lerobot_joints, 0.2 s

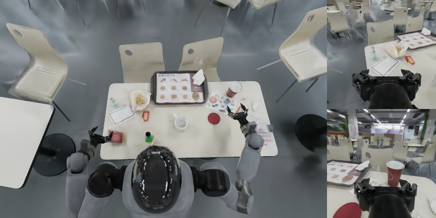R joints -86 57 57 89 26 -10 -37, 494 -499 129, 93 19 -31, 20 -98 0, 92. L joints 129 -70 -75 -135 -28 31 32, 300 347 174, 78 -22 -59, -28 -96 -1, 102. Camera -18 -14 1363, 36 0 -93, 1 -100 1
{"right_j1.pos": -85.7, "right_j2.pos": 56.7, "right_j3.pos": 57.2, "right_j4.pos": 88.5, "right_j5.pos": 25.6, "right_j6.pos": -10.0, "right_j7.pos": -37.2, "right_grip.pos": 90, "left_j1.pos": 128.9, "left_j2.pos": -70.5, "left_j3.pos": -74.7, "left_j4.pos": -135.4, "left_j5.pos": -27.6, "left_j6.pos": 30.8, "left_j7.pos": 31.6, "left_grip.pos": 100}

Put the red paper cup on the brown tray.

{"right_j1.pos": -80.4, "right_j2.pos": 55.0, "right_j3.pos": 55.0, "right_j4.pos": 81.9, "right_j5.pos": 25.4, "right_j6.pos": -8.4, "right_j7.pos": -38.2, "right_grip.pos": 90, "left_j1.pos": 128.9, "left_j2.pos": -70.5, "left_j3.pos": -74.7, "left_j4.pos": -135.4, "left_j5.pos": -27.6, "left_j6.pos": 30.8, "left_j7.pos": 31.6, "left_grip.pos": 100}
